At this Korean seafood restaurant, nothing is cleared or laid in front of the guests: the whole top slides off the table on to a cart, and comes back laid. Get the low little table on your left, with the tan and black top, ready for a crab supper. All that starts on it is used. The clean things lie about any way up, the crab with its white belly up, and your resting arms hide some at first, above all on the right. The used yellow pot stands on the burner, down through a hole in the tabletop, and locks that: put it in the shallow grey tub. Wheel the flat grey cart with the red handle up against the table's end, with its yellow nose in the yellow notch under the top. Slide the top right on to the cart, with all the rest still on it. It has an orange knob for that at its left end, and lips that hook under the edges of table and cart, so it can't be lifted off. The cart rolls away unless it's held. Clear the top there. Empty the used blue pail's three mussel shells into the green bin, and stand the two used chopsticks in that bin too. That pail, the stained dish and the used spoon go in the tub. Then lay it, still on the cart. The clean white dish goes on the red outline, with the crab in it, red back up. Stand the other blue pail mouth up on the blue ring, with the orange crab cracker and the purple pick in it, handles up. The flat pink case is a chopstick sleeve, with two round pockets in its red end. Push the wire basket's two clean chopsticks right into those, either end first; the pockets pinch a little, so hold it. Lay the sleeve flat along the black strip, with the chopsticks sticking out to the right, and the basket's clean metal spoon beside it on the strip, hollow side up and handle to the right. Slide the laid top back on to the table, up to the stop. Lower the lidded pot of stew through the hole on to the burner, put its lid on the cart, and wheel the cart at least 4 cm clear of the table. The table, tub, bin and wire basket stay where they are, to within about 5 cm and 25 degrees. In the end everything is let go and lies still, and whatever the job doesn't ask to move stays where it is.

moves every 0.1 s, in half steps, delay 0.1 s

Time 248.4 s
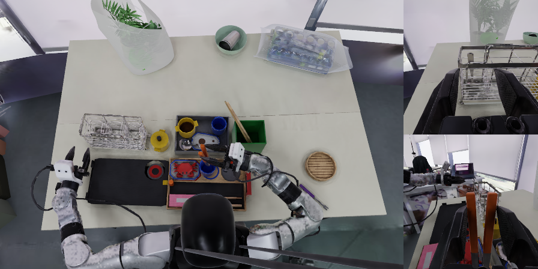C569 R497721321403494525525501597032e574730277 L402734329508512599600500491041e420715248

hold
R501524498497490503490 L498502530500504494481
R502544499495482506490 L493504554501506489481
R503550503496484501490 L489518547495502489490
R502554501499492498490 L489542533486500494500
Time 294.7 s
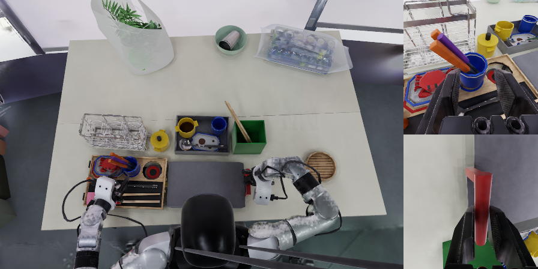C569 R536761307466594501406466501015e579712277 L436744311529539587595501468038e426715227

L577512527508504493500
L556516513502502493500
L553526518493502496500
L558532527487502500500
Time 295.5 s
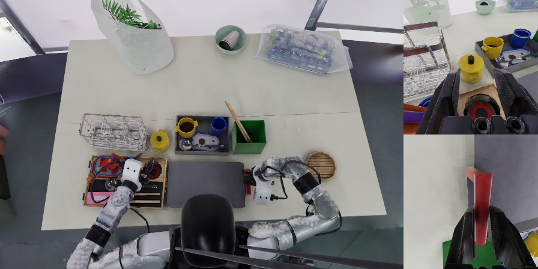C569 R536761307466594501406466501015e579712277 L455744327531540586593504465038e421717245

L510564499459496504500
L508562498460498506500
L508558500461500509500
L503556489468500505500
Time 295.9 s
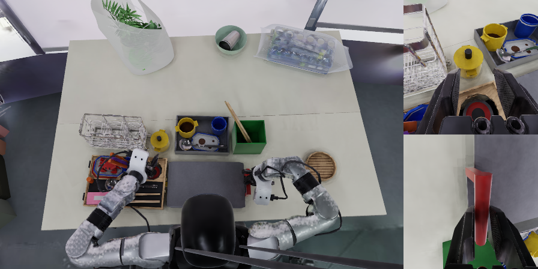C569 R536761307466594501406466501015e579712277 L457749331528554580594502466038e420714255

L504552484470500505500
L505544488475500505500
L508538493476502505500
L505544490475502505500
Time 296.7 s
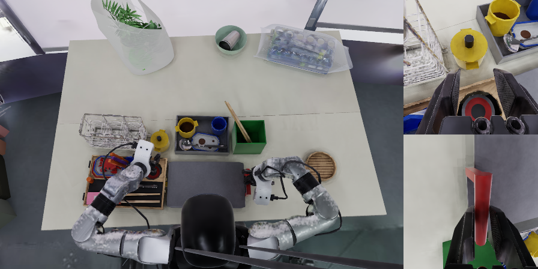C569 R536761307466594501406466501015e579712277 L457756333524569568594500467038e422717264

L506520486490504503500
L509516487494504500500
L511516486494504500500
L509514489494504500500
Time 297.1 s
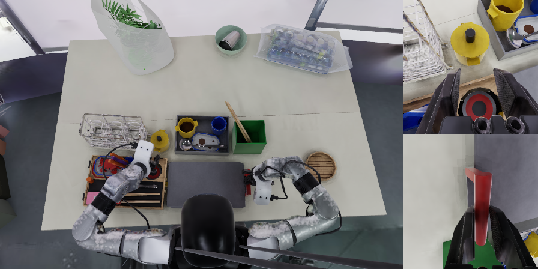C569 R536761307466594501406466501015e579712277 L457757332523571567595500467038e422717265

L508510491496504501500
L505506494
L503502497
hold
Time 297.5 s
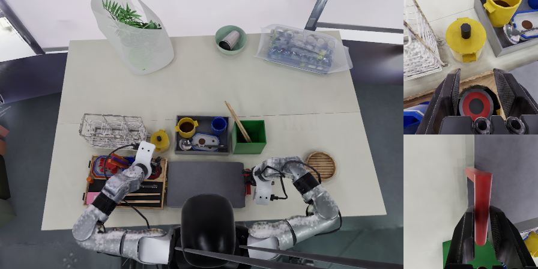C569 R536761307466594501406466501015e579712277 L458758331524572565594499466038e422718265

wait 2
L501514510496486501500
L504526520494470500500
L503532524492468500500
L496534520492472502500
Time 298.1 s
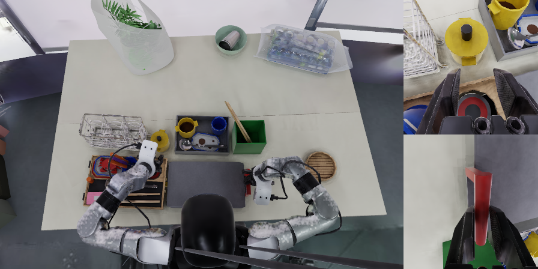C569 R536761307466594501406466501015e579712277 L459761334516573566597499477038e424722268

L495528518494478502500
L496518514496486501500
L498510513500492500500
L500508513e511520509
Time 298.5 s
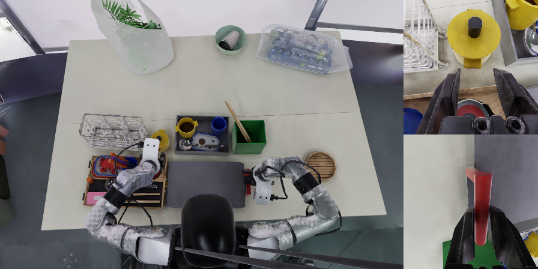C569 R536761307466594501406466501015e579712277 L459766336509576565599499487038e426727272

L501508516e513520509
L495506518
L492506517
L498504515
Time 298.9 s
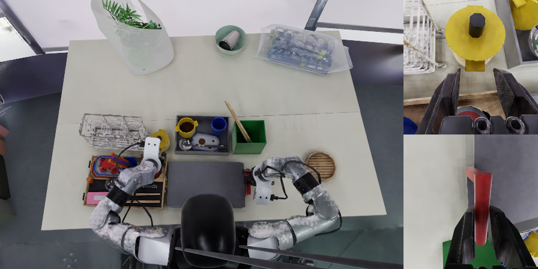C569 R536761307466594501406466501015e579712277 L459768338509576565599498488038e428730273

L501502510
L500498506
L500496506502500501462
L502494506502500501462
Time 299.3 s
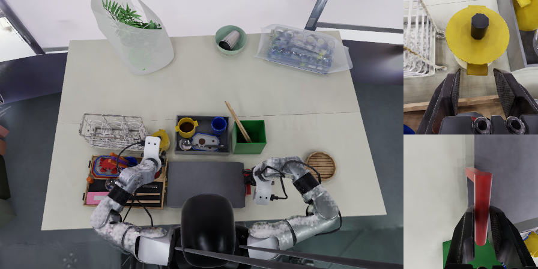C569 R536761307466594501406466501015e579712277 L459769339509576565599499488023e428730273

L501494504502500501478
L501494504502500501480
L501494504502500499480
L501494504502500499480
L501496504
L501496504
L501496502
hold
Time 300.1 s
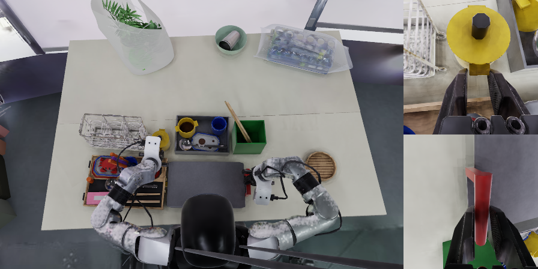C569 R536761307466594501406466501015e579712277 L459769339509576565599499488022e429730273

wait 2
L501498502500500500514
L501498502500500500506
hold
L499506496
L499506496
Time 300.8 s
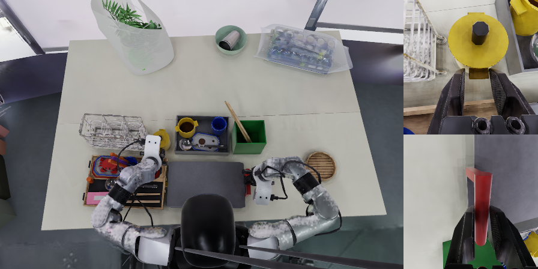C569 R536761307466594501406466501015e579712277 L459768340509575566599499488027e429730274

L499506496
L499506496
L499502498
L500496500
L501494502500500500473
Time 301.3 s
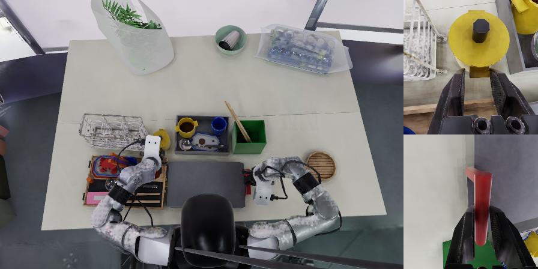C569 R536761307466594501406466501015e579712277 L459768339508575565599500488027e429730274

L501494502500500500473
L499494502502500499480
L499494504502500499479
L501496504502500499479
L499496502
L499496502
L501496502
L501496502
L501496502
L501496502
L501496502
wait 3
L501482502498504501490
L499464502496510501490
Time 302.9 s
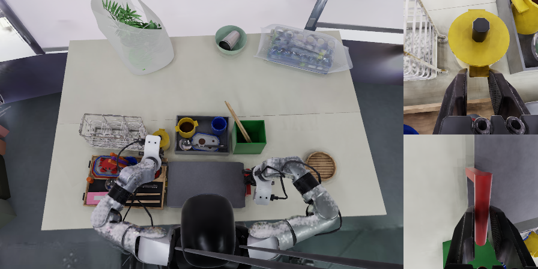C569 R536761307466594501406466501015e579712277 L459766340508575566599500487022e428728274

L496446499496520501490
L493442496496526501490
L490446482496528499490
L489454470496526499490
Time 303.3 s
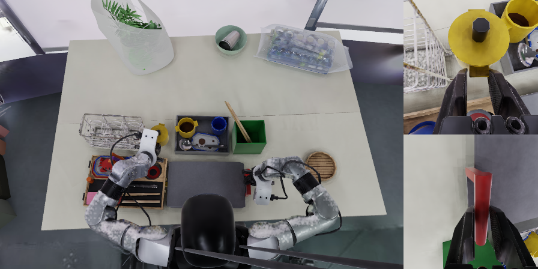C569 R536761307466594501406466501015e579712277 L458755340517575564596501473022e426722274

L487478450496518499490e480482460
L490494438498514499490e480492446
L490502432498510499490
L486488439504510499490
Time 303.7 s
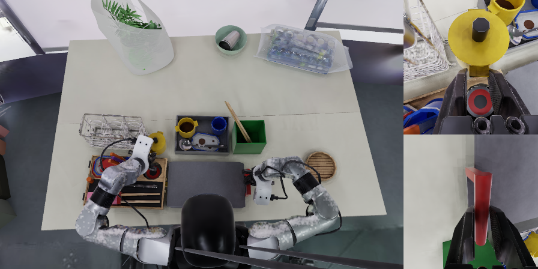C569 R536761307466594501406466501015e579712277 L454754329521578559594501465022e422717266

L494486445505510496490
L496484457508508498490
L494480473510506499490
L493482490508502500490
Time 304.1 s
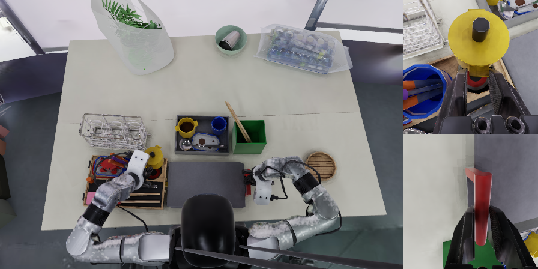C569 R536761307466594501406466501015e579712277 L453754319526577558592499460022e420715255

L488490489
L487500483501500502490
L487506477
L488504481
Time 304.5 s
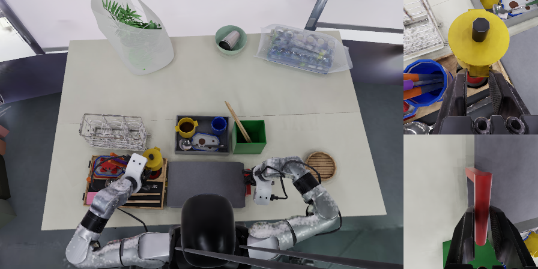C569 R536761307466594501406466501015e579712277 L452752316527576559591500458022e420716251

L489504483498500501490
L489508483
L486508481
L489508484
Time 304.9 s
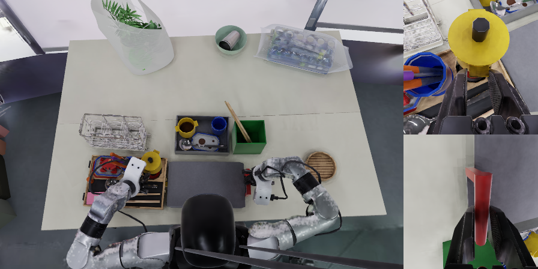C569 R536761307466594501406466501015e579712277 L452752313528575560590500457022e420718249

L489508491
L492508494
L492512494
L492512494
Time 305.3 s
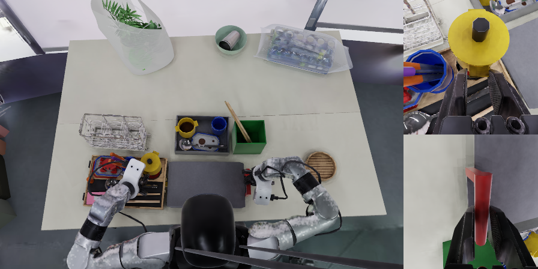C569 R536761307466594501406466501015e579712277 L452751313528575560590501457022e421718248

L492512494
L493510496
L495506497
L498504499
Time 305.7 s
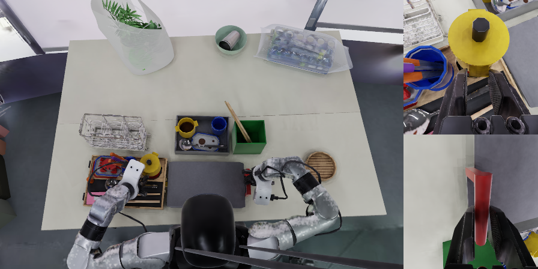C569 R536761307466594501406466501015e579712277 L451752312527576559591500458022e421718247

hold
hold
hold
hold
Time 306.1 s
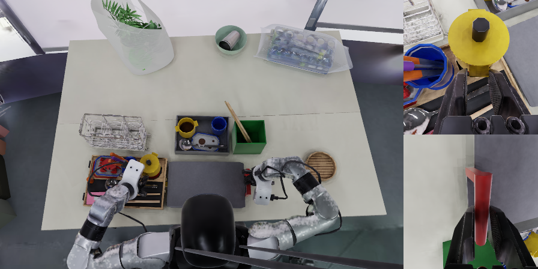C569 R536761307466594501406466501015e579712277 L451753312527576559591500458022e420717248

L501506498489502505490
L503512495479502513490
L504514493476502511490
L505518490484500503490
L503518495493498498490
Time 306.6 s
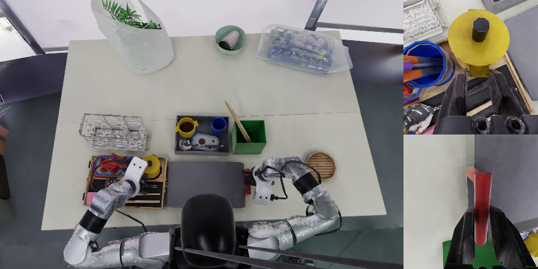C569 R536761307466594501406466501015e579712277 L450755311522584549590502457022e420712252

L504516501
L503510503
L503504510
L504504513
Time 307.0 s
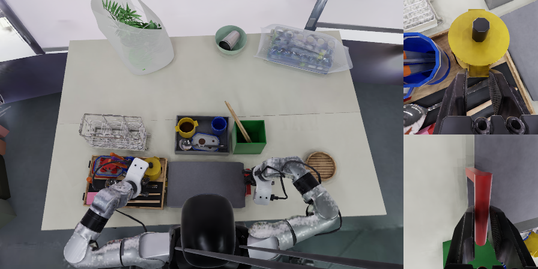C569 R536761307466594501406466501015e579712277 L451757311523584549590500457022e420713252

L503502512
L501506504508500498490
L499508496513500494490
L499506498519502494490
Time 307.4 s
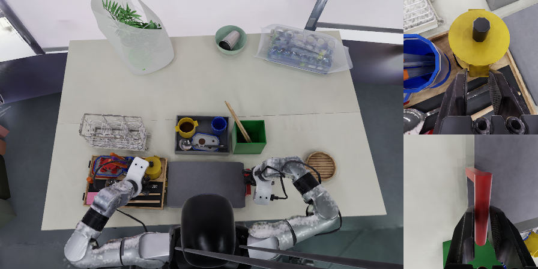C569 R536761307466594501406466501015e579712277 L451760312524582551591499459022e420715251

L500502500516504497490
L500504500514504498490
L501504502510502499490
L501506504508502500490
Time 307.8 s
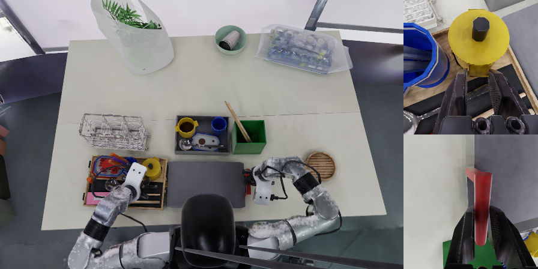C569 R536761307466594501406466501015e579712277 L450762311526578557591500459022e421720246

L503508503505502503490
L504514501
L504514501
L505514503
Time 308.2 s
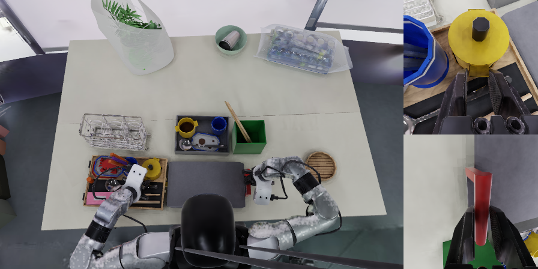C569 R536761307466594501406466501015e579712277 L451764311526577558591501458022e421722245

L502512501
L501510498
L500500500500500500490
hold
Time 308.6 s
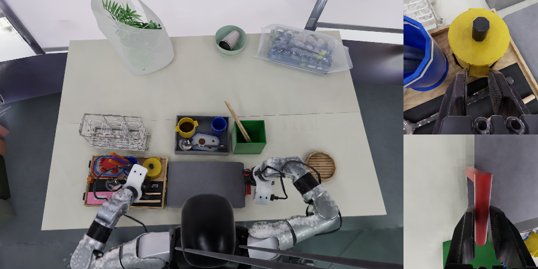C569 R536761307466594501406466501015e579712277 L451764312526576559591501458022e422723245

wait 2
L500500500500500500514
L500500500500500500514
L500500500500500500511
hold
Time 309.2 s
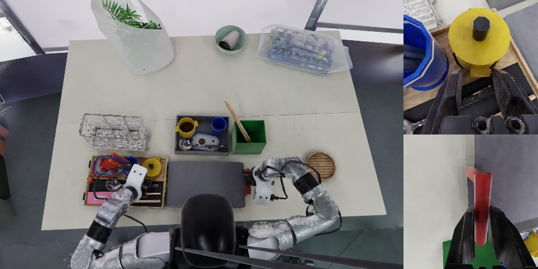C569 R536761307466594501406466501015e579712277 L451764312526576559591501458034e422723245

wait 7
L500474494507504496500
L499446490516506491500
L506448513522508489500
L511460536524508491500
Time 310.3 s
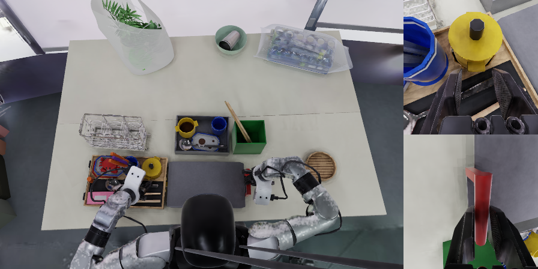C569 R536761307466594501406466501015e579712277 L451758311531571563590500456034e422722243

L514482540519506492500
L510498528512504492500
L510506520507502494500
L507508517
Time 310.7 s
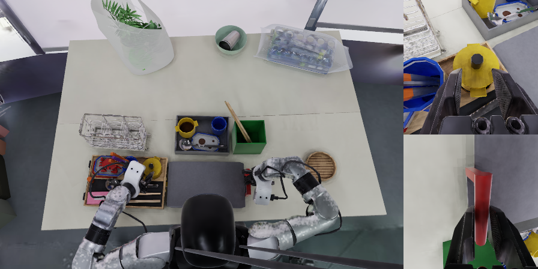C569 R536761307466594501406466501015e579712277 L453755318536562569589500454034e422724244

L508508514
L506510513
L507510510
L505510511500500500500
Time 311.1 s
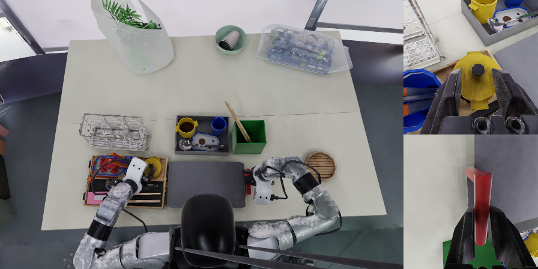C569 R536761307466594501406466501015e579712277 L455756321537561570588500453034e422726247

L504508507
L501506502
hold
L500502500500500500466
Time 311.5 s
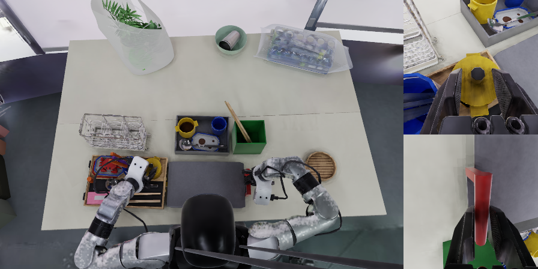C569 R536761307466594501406466501015e579712277 L456757322537561570588499453034e422726248

L500502500500500500466
L498502501500500500481
L500504500498500501487
L500504500498500501487
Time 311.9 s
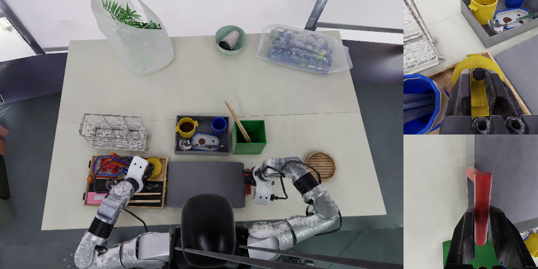C569 R536761307466594501406466501015e579712277 L455757322537561570588499453014e422726248

L499504498498500501487
hold
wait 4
L499490498
L499476496
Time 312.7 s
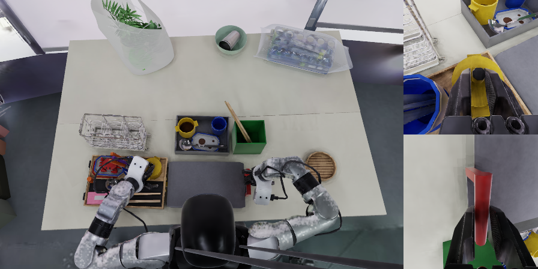C569 R536761307466594501406466501015e579712277 L455757322537561570588500453014e422726249

L523466493500508500490
L552456491502516499490
L575472486502528499490
L584492481499534498490
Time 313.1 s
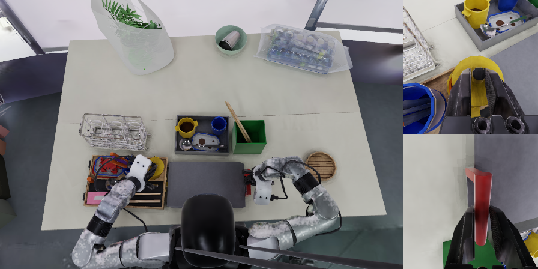C569 R536761307466594501406466501015e579712277 L462751321542562567584501446014e422724251

L558506483499524498490
L558510483499526498490
L568508484502532499490
L555502490502526499490
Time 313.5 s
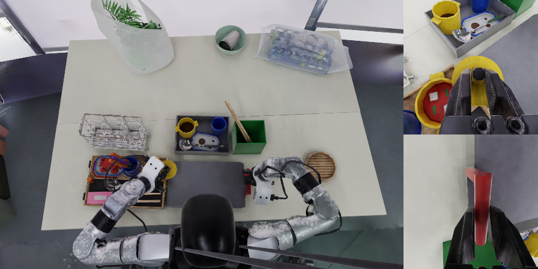C569 R536761307466594501406466501015e579712277 L473752318553562558574500432014e422724256

L556510483498526501490
L559512482498528501490
L554510484500526500490
L536524487498518501490
